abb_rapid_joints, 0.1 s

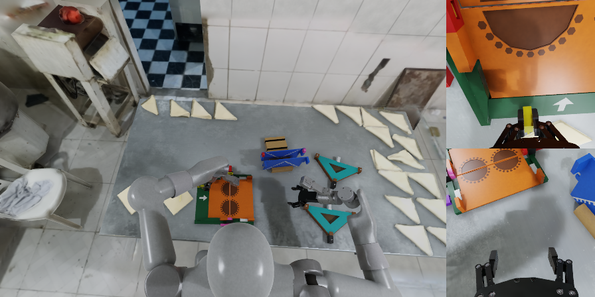R joints -21 69 22 -106 29 24 72, 358 -294 131, 26 66 -70, 93 -37 0, 71. L joints -96 15 119 -77 -22 57 -67, 448 137 32, 1 29 -96, -100 3 0, 12. Camera 14 45 1227, 49 -1 -87, -1 -100 0
T_ROB_R: MoveAbsJ [-21.4,68.5,21.9,-105.6,29.3,23.6,71.5], vmax, fine, tool0;
T_ROB_R: g_MoveTo 70.6;
T_ROB_L: MoveAbsJ [-95.8,14.7,119.2,-77.4,-22.2,56.5,-67.4], vmax, fine, tool0;
T_ROB_L: g_MoveTo 11.5;

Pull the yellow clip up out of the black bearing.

T_ROB_L: MoveAbsJ [-95.4,14.7,119.2,-77.3,-22.2,56.4,-67.1], vmax, fine, tool0;
T_ROB_L: g_MoveTo 0.0;
